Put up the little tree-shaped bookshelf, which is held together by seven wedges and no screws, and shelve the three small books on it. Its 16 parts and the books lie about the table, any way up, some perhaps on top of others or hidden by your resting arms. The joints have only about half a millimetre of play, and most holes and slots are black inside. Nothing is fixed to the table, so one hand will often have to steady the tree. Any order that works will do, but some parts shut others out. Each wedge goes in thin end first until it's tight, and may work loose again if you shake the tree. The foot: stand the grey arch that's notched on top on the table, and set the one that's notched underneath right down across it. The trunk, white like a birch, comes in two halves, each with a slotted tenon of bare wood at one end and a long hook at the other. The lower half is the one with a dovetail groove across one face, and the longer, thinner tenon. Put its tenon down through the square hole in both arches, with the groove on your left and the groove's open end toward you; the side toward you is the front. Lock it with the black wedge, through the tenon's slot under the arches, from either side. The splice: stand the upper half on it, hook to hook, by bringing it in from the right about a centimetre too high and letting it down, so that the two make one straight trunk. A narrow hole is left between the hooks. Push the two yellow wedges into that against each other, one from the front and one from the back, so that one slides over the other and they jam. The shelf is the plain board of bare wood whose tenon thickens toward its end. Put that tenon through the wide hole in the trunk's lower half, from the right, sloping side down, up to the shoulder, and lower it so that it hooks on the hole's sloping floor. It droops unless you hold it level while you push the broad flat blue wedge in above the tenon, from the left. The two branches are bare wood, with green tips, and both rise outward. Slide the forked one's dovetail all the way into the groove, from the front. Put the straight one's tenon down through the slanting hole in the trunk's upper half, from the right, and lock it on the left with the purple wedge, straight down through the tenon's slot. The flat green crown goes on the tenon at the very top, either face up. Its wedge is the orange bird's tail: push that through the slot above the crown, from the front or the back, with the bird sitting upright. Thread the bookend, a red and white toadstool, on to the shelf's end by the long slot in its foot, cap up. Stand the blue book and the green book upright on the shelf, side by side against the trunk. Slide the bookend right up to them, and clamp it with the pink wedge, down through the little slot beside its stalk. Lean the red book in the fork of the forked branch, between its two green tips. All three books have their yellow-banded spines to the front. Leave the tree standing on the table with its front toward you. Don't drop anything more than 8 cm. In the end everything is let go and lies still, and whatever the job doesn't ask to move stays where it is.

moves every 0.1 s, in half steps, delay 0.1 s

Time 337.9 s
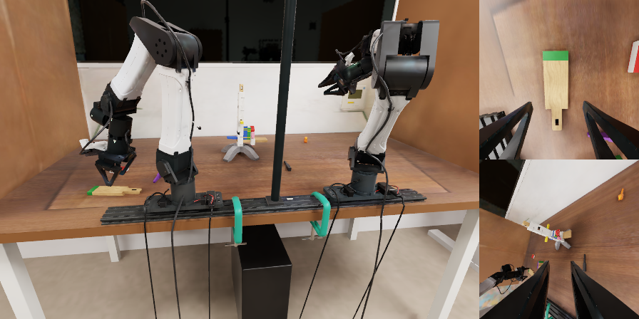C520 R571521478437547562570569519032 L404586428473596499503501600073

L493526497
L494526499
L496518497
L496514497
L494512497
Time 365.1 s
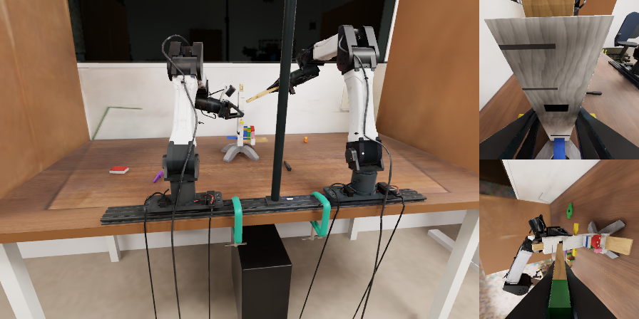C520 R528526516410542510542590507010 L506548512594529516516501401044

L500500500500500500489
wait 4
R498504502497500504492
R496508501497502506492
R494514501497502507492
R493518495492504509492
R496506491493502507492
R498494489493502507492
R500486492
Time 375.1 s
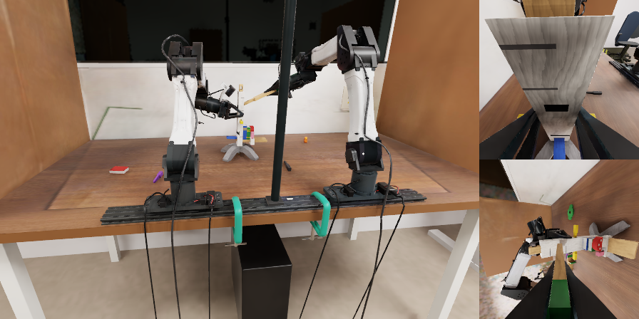C520 R525529517409539512540591506010 L505548512594529516517501401044

R494500489
R494500489
R494500491
R494498491
R496498491
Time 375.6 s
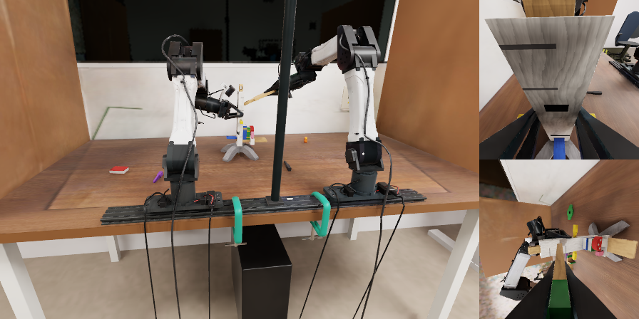C520 R525529517409540512541591506010 L505548512594529516517501401044

R495498493
R497494495
R499492496
R499490496
R498490498
R504490503
R504490503
R504490503
R504490503
R504490503
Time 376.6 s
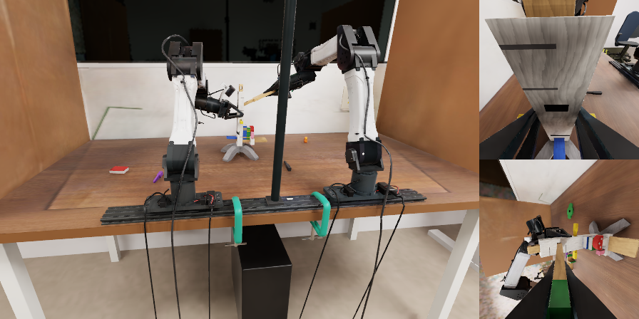C520 R525529516409540511541591506010 L505548512594529516516502401044

R504490503
R502490502
R502492502
R501494504 L495502503
R501494504 L495502503
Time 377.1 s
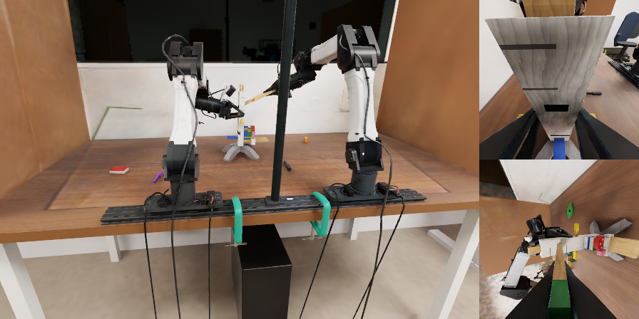C520 R525529516409540511541591506010 L506548512595528515516502401044

R502494502 L495502503
R502494502 L495502503
R502494502 L495502503
R502494502 L495502503
R502494502 L495502503
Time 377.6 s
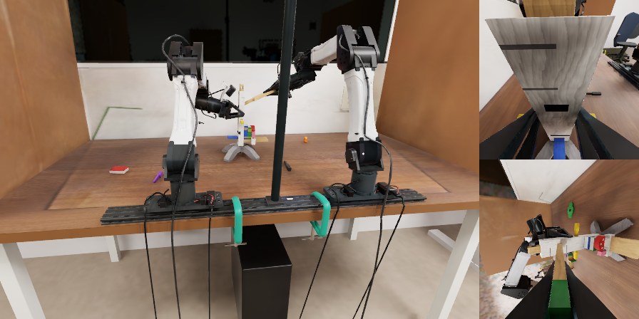C520 R525529516409540510540591506010 L506548512595528515515502401044

R502494502 L495502503
R502494502 L497502504
R502494502 L497502504
R502494502 L497502504
R502494502 L497502504
R502496502 L498504502
R502496500 L498504502
L498504502
R502496500 L498504502
L498504502
L498504502
hold
R496500499
R492504498
R488508498
R484512497500502500492 L500506500
R483514493 L500508498
R482518490 L503510494
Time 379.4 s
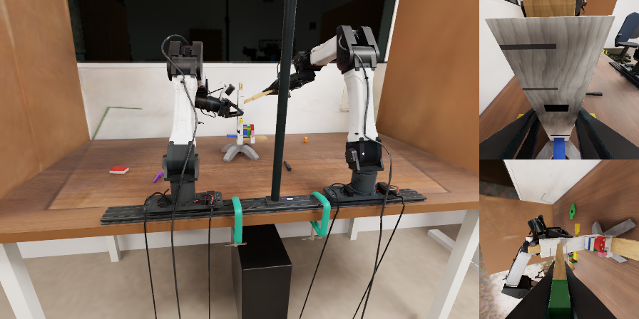C520 R524528517408537511538592507010 L505547513595528517517502401044

R480518490497504495492 L507510493
R480518488497504493492 L507510493
R476520487497504493492 L509508494
R472520486499502494492 L512508492
R472518484500502492492 L514506491
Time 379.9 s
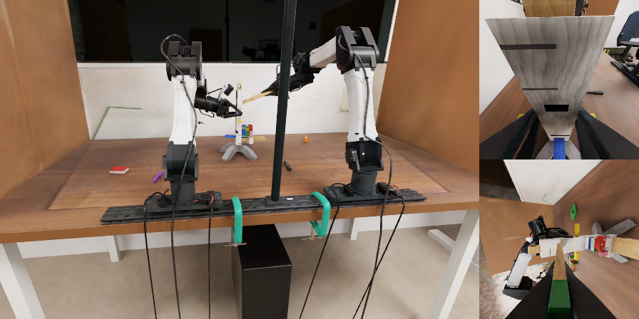C520 R522529517407536511536593506010 L504547514594529518518502402044

R472518484498502491492 L514506491
R471520484500502492492 L514506491
R471520484499502494492 L514506491
R469520484499502494492 L514506491
R471520484497502493492 L514506491
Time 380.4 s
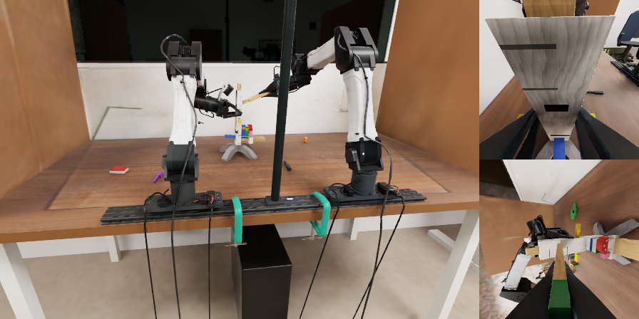C520 R520530517407536511537593507010 L504548514594529518518502402044

R472518484498502491492 L514506491
R471518484498502491492 L514504491
R468520486499502494492 L514504491
R472518486499502494492 L514504491
R500500500500500500492 L514504491
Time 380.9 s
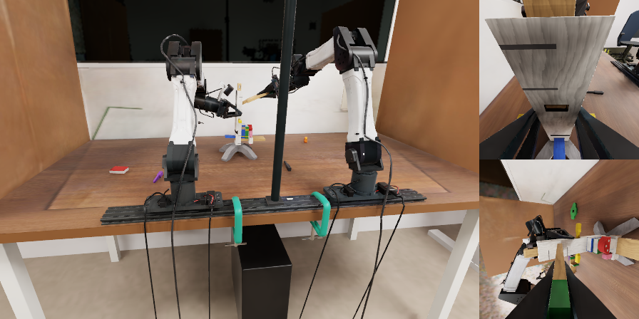C520 R518531517407536511537593506010 L503548514594529518518502402044

R500500500 L516504491
L516504491
R496500499 L514504492
R496500499 L514504492
R500502498 L514504492
R505504497 L514504492
R507504495 L514504492
R509506494501500496492 L514504492
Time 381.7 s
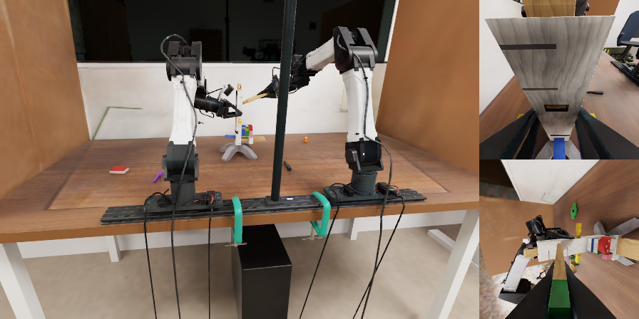C520 R519531517407536511537593506010 L504548514594529518518502402044

R507506493 L512504492
R505506495 L509504494
R503504494 L507504493
R503504494 L507502493
R503504494 L507502495
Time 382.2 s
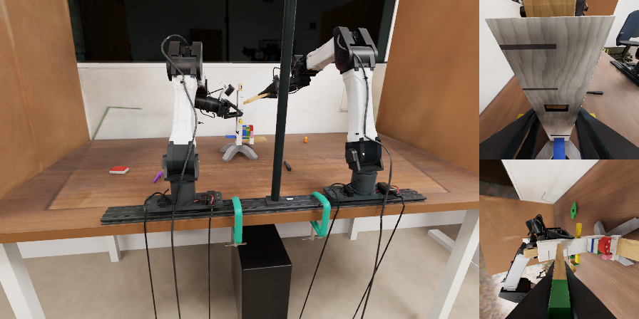C520 R519531516407536510537593506010 L505548513594529517517502402044

R503504496 L507502495
R503504496 L507502495
R503504496 L505502495
R503504496 L503502496
R502502498 L503502496
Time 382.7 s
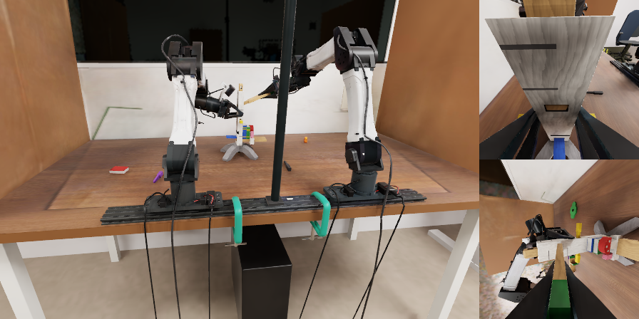C520 R519532516407536510537593506010 L505548513594529517517503401044

R502504498 L503502496
R500504498 L503502496
hold
R500504498
R500504500
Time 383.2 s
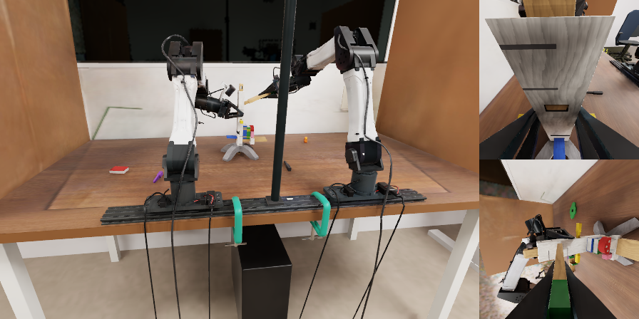C520 R520531516408537511538592506010 L505548513594529517516503401044

R500504500
R500504500
R500504500
hold
R498504500
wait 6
R498506502
R496508501
R494508501
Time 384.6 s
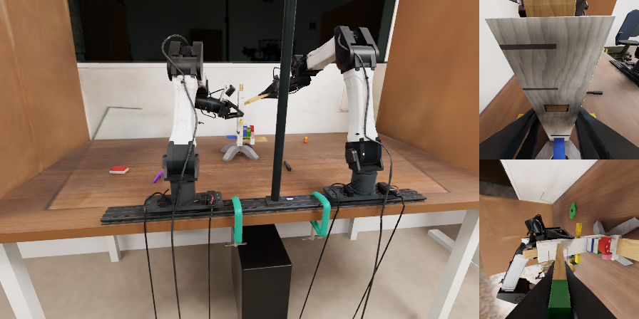C520 R520532516408537511538592507010 L505548513594529516516503401044

R492510500
R492508500
R492508500
R496508501
R498506502
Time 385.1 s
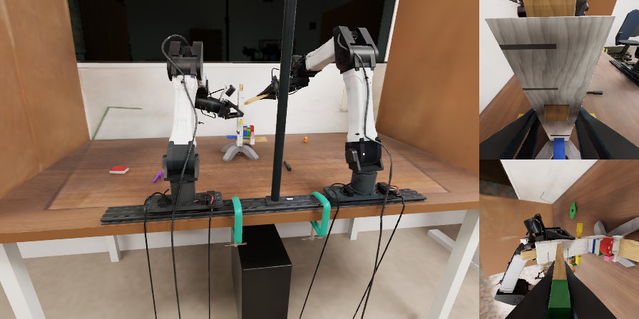C520 R518532515408537511538592507010 L505548513594529516516503401044

R500506502
R500504502
R500506502
R500506502
R500504502
R500504502
R500504502
R500504502
R500504502
R500504502
R500504502
R500504502
R500504502
R500504502
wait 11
R498504500
R494506501
R490508500
R488508498
R488508498
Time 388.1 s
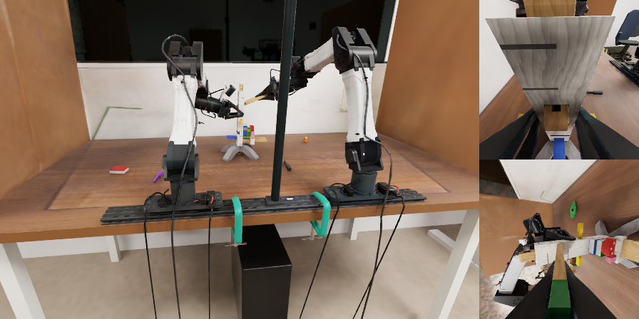C520 R516533515408537510538592507010 L505548513594529516516503401044

R488508498
R492508498
R496506499
R498504500
R498504500
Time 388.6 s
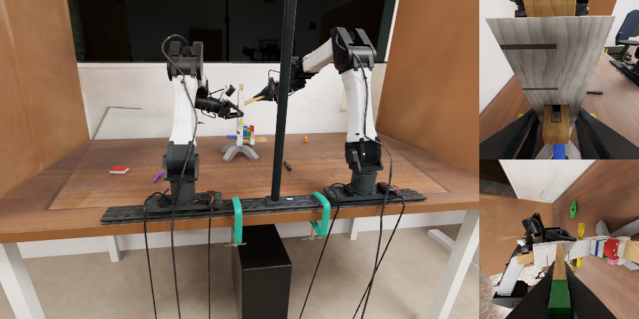C520 R515534515408537510538592507010 L505548513594529516516503401044

R498504500
R498504500
R498504500
R498504500
R507494505500502500492
R516482511500504502492
R514482511500504502538
R514482511500502502538
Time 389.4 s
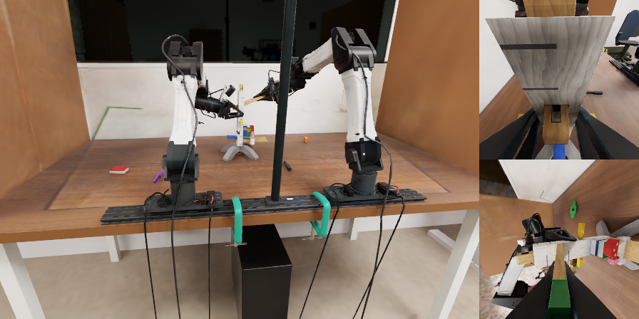C520 R515534515407537510537593506016 L505548513594529516516503401044

R514482511502502500524
R514486513
R516492513
R516494513
R535476509506504499500
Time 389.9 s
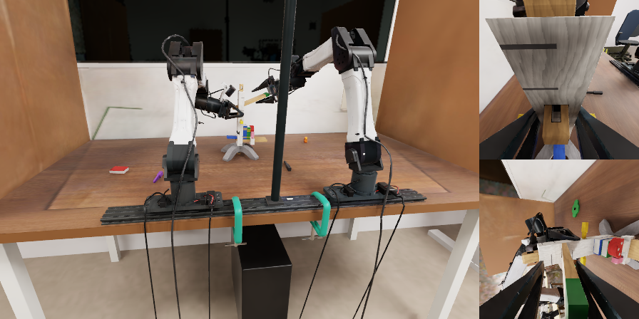C520 R514532515407536509536593506047 L505548513594529516516503401044

R554458506510502500500
R551456508512502502500
R559456510512500502500
R570464507506498501500
R555470509510498502500
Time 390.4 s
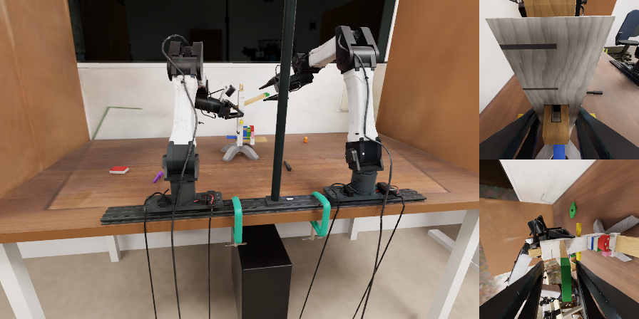C520 R524529516408537510538593502047 L505548513594529516516503401044

R553474531518502493500
R553486541514506482500
R549490542516508481500
R560504557522514472500
R563516561519518465500
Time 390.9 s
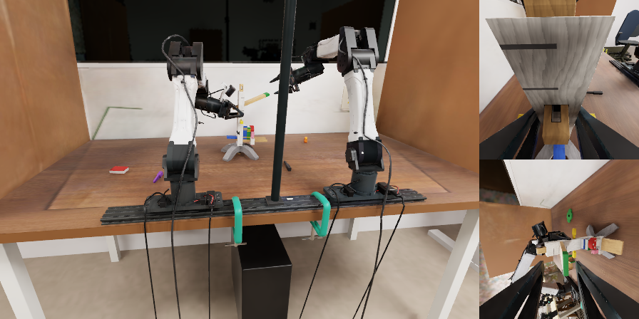C520 R534523522410542515543590505047 L505548513594529516516503401044

R552522555514516468500
R556536556513518464500 L500494498
R560548557514520460500 L501492496
R550542544510516467500 L501492496
R555550543511518465500 L506492489
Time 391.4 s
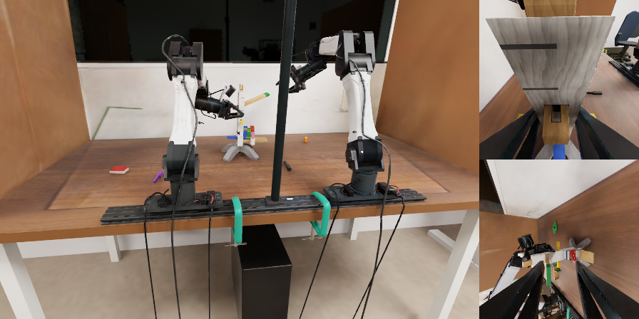C520 R543527531421556527559580508047 L506548512595528516516502401044

R558558548512520462500 L509490483
R549550540508516467500 L509492485
R556562537507520463500 L512492480
R563568541510522459500 L514490472
R570578540513524454500 L519492463
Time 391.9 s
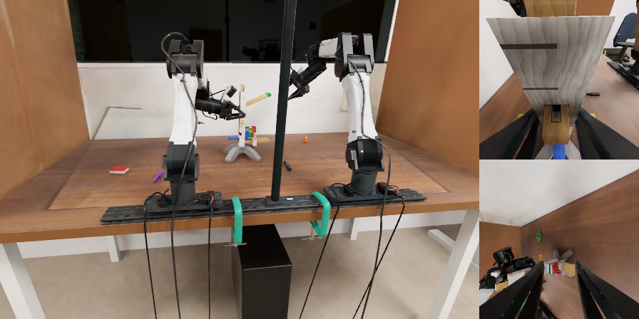C520 R550534539436566538574567509047 L508548509595527516516502401044

R573586533512526451500 L522492459
R577586523510526449500 L519492463
R580578518512528449500 L519492465
R564546508510522461500 L510492480
R565540502512522462500 L507492483
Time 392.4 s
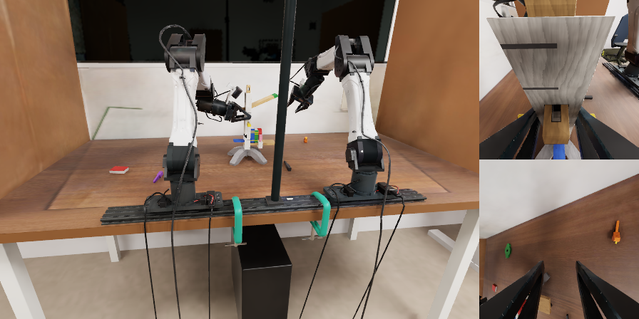C520 R561552546460577551589545502047 L513548500595527514514502401044

R568536507518522459500 L505492485
R559528499513518466500 L505492487
R558536495511520463500 L504494491
R559540499515522462500 L501496496
R552534494511520465500 L500498498
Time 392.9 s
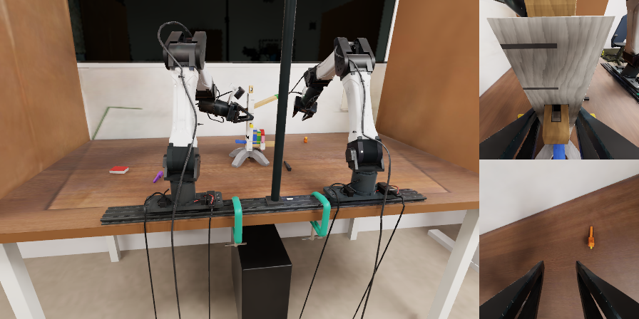C520 R570562550480577561596527496047 L515548497595527515515502401044

R551542488509520465500
R548542493513518464500
R547552487509518465500
R540552492504516470500
R533548498500512478500
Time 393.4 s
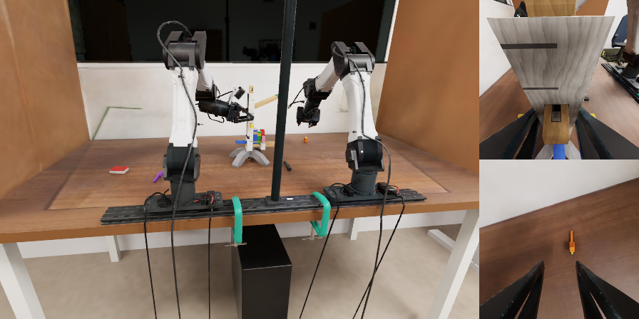C520 R578571551500572569599511488047 L515548496595528515515502401044

R526552501498510481500 L496498501
R521552496495508485500 L496498501
R519544496496508487500 L495498503
R517536497498508489500 L495498503
R517532497498508491500 L495498503
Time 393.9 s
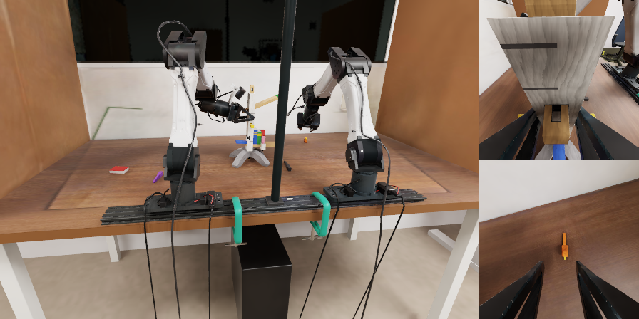C520 R581577553507571570599504485047 L515548496595528515515501401044

R517534495498506491500 L497498504
R517530497498506491500 L497498504
R517526497498506491500 L497498504
R517522495498508491500 L497498504
R517516495500506492500 L497498504
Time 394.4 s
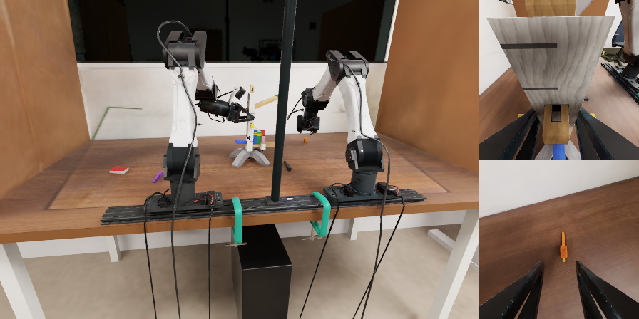C520 R581581554509571570599503484047 L515548496595528515516501401044

R515510495499506494500 L497498504
R513510494499506494500 L497498504
R514512492497506493500 L497498504
R514512492497506493500 L497498504
R512510492499506496500 L497498504
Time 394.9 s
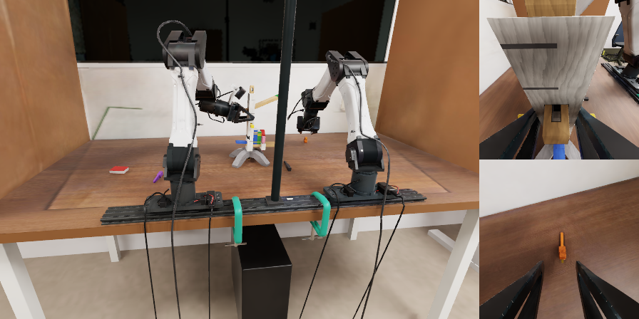C520 R582581555511571570599501483047 L515548496595528515516501401044

R507510493 L497498504
R505510493 L497498504
R501508494 L498498502
R501506496
hold
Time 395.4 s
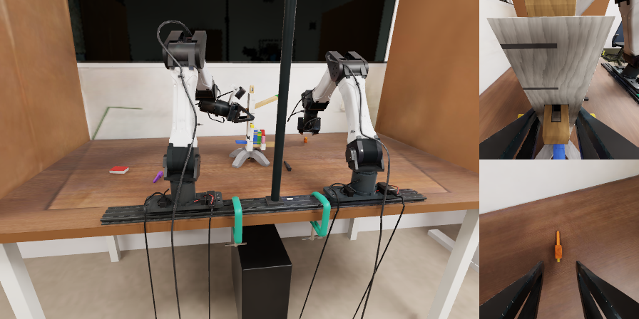C520 R583582554514571569598499481047 L515548496595528515516501401044

hold
hold
hold
L500498502502500500539
L500498502502500500539
L502494500503502496522
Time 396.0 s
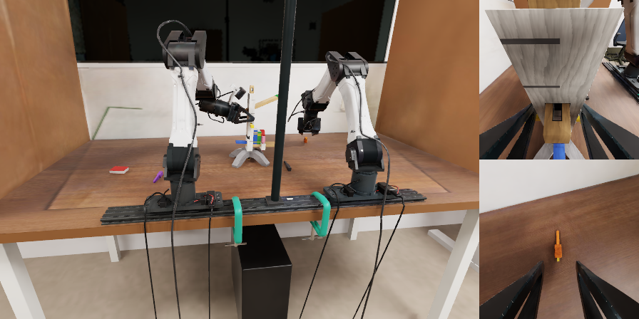C520 R584582554514571569598499481047 L515549496594530516517501401071

L503490496503504494500
L503490496503504494500
L503490496503504494500
L476484499503504494500
L445478501501502494500
L426470512509500494500
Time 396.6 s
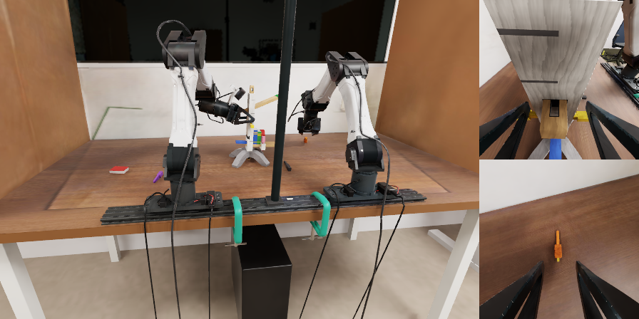C520 R584582554514571569598499481047 L513549495594531515517495402082

L419478517514496501460
L419498507509496508460
L424512504506494511481
L425524498502490519500
L425534487493486523500
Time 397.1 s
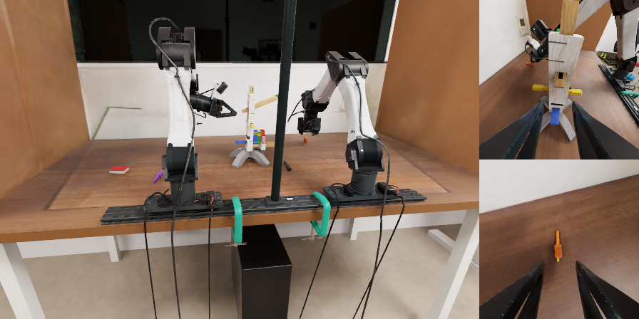C520 R584582554514571569598499481047 L497545494593533519523491403042

L438532486491488523500
L434534481487486526500
L430536474480482529500
L443532479483486523500
L441536478481484527500
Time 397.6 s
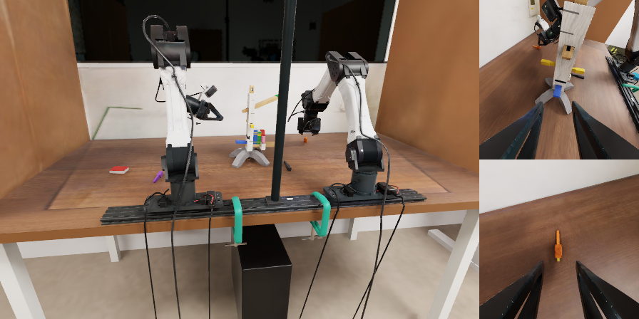C520 R583582554514571569598500481047 L484550491585546525536485408042

L438542474474482528500
L426544469467476532500
L423544467465474534500
L425544465465474534500
L426544463463472534500
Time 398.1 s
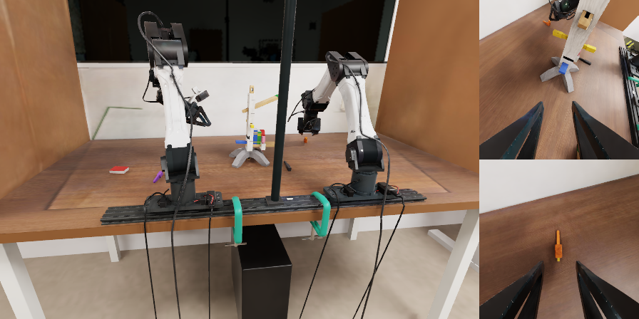C520 R583582554513571569598500481047 L471555487572563528550480416042

L426544461463472534500
L424542459461470533500
L424540459461470535500
L425538457459470535500
L427536457459470535500
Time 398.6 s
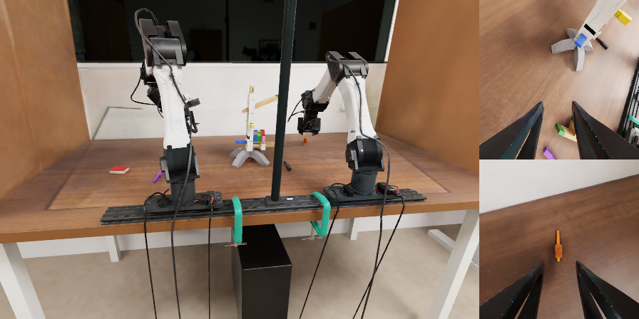C520 R583582554513571569598500481047 L458562481554581524568475431042

L426532459461468535500
L426528461463468535500
L426524459463468535500
L428522460464468538500
L430520462464468538500
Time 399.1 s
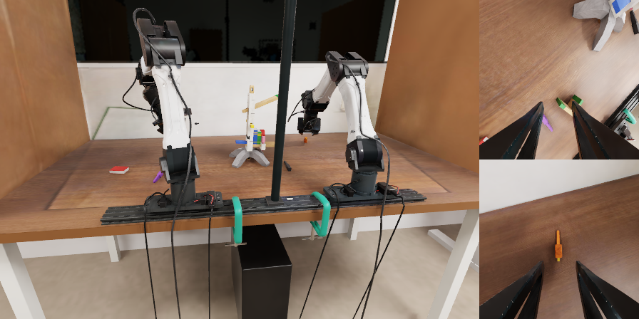C520 R583582554513571569598500481047 L447568474534593511584475451042

L434518463464468538500
L436516463464468538500
L438516463462468537500
L442518464462468537500
L448526463462468537500
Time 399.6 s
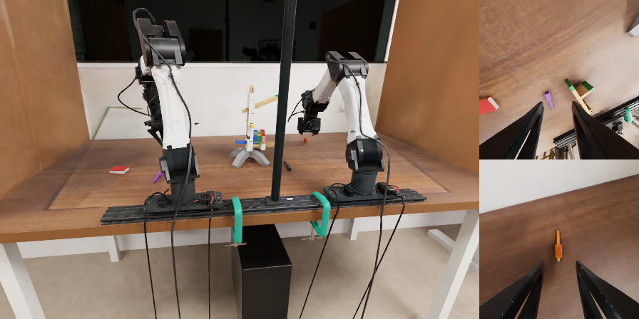C520 R583582554513571569598500481047 L437570467514599496595485472042

L454530463460468539500
L465536469468476530500
L476538475477484522500
L484538479483492515500
L490536480486496511500
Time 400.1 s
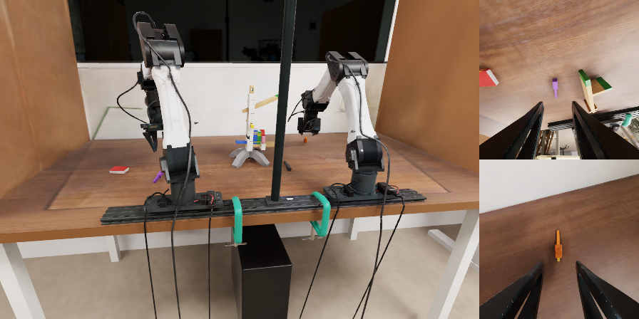C520 R583582554513571569598500481047 L432575461501598482599497490042

L491536484486498509500
L493534484486498508500
L495534485486498508500
L495534483486500508500
L495530485487500506500
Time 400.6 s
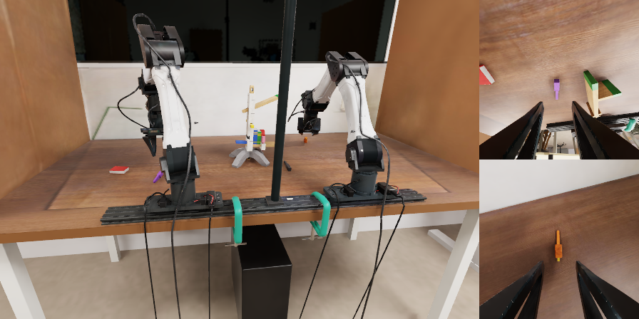C520 R583582554513571569598500481047 L431578460499598480600499492042

L494524487489500506500
L494520489489502506500
L496518489489502506500
L496518489489502504500
L496518491489502504500
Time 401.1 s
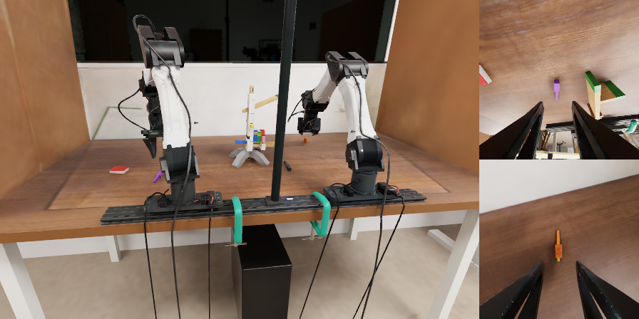C520 R583582554513571569598500481047 L431580459498598478600500493042

L496514491491502504500
L497508495
L496502497
hold
hold
